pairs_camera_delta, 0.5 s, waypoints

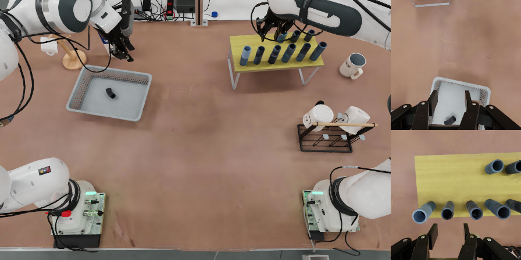R 287 -359 907, 3 34 94, 100 -7 -1, 45. L -242 -285 867, 27 35 90, 2 93 -37, 48. Camera 1046, -1 -36 -93

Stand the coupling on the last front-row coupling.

R: position x=+48 y=+17 z=-72 rotation rx=-1.0 ry=-1.5 rz=+0.1 grip=-1 | L: position x=+0 y=+0 z=+0 grip=-1
